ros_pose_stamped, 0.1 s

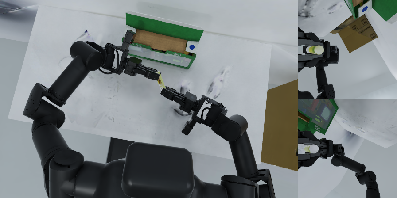R 324 -6 223, 28 96 1, -49 14 86, 21. L 376 43 244, -22 -97 3, -48 14 87, 21. Camera 153 29 1191, 13 3 -99, 17 -98 0
right_pose: {position: {x: 0.3241, y: -0.0062, z: 0.2229}, orientation: {x: -0.085, y: 0.699, z: 0.652, w: 0.282}}
right_gripper: {position: 0.0211}
left_pose: {position: {x: 0.3762, y: 0.0429, z: 0.2445}, orientation: {x: 0.647, y: -0.253, z: 0.108, w: 0.711}}
left_gripper: {position: 0.0214}

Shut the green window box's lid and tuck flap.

right_pose: {position: {x: 0.3286, y: -0.0033, z: 0.2241}, orientation: {x: -0.083, y: 0.699, z: 0.652, w: 0.281}}
right_gripper: {position: 0.0000}
left_pose: {position: {x: 0.3761, y: 0.0431, z: 0.2445}, orientation: {x: 0.647, y: -0.253, z: 0.109, w: 0.711}}
left_gripper: {position: 0.0000}
